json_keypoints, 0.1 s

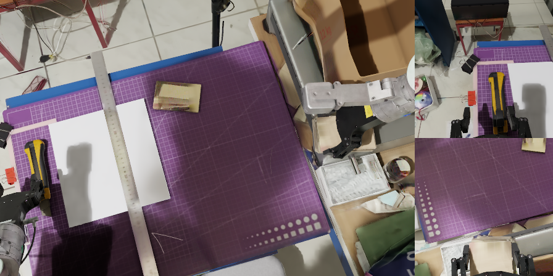R 373 -280 152, 7 40 -91, 99 -17 0, 65. L 424 308 89, 77 3 -64, 4 -100 -1, 58. Camera 164 -1 961, 29 -7 -95, -24 -97 0
{"right": {"points": [364.0, -328.0, 261.7, 330.7, -273.1, 151.8, 414.7, -287.5, 152.2]}, "left": {"points": [332.2, 303.9, 166.1, 425.8, 269.0, 88.9, 422.6, 347.2, 89.4]}}

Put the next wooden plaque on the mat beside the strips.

{"right": {"points": [363.6, -328.1, 272.7, 336.3, -274.2, 162.8, 408.3, -286.6, 163.1]}, "left": {"points": [332.2, 304.0, 166.3, 425.8, 268.7, 89.1, 422.6, 347.8, 89.6]}}
